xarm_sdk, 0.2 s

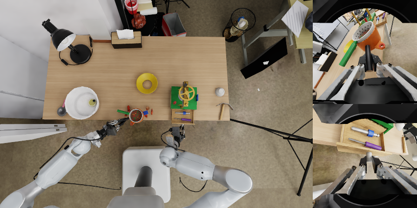R 450 -296 31, 55 -41 -73, -5 -89 46, 17. L 502 100 108, 51 -74 -44, -82 -27 -50, 17. Camera 474 -110 1127, 13 0 -99, -2 -100 0
right.set_servo_cartesian([449.9, -295.5, 31.5, 147.6, -30.6, 14.6])
right.set_gripper_position(144)
left.set_servo_cartesian([502.2, 100.1, 108.3, -131.6, -48.3, -111.9])
left.set_gripper_position(142)

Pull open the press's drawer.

right.set_servo_cartesian([441.8, -296.2, 31.5, 147.4, -30.3, 14.9])
right.set_gripper_position(0)
left.set_servo_cartesian([502.1, 100.1, 108.1, -131.7, -48.3, -111.9])
left.set_gripper_position(0)
